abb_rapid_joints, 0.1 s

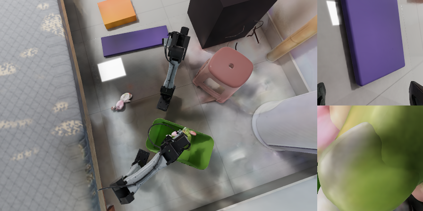R joints 57 79 66 -65 4 -14, 157 -40 266, 17 12 -98, 94 -33 12, 75. L joints 95 124 69 -6 -39 -108, -147 704 118, -66 32 -68, -31 71 63, 86. Camera 47 -11 1180, -7 18 -98, 93 36 0
T_ROB_R: MoveAbsJ [57.1,79.5,65.6,-65.0,4.4,-14.5], vmax, fine, tool0;
T_ROB_R: g_MoveTo 75.4;
T_ROB_L: MoveAbsJ [94.9,123.6,68.6,-5.9,-39.3,-108.1], vmax, fine, tool0;
T_ROB_L: g_MoveTo 86.2;

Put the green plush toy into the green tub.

T_ROB_R: MoveAbsJ [52.2,85.4,63.8,-58.5,6.4,-14.3], vmax, fine, tool0;
T_ROB_R: g_MoveTo 70.7;
T_ROB_L: g_MoveTo 86.0;
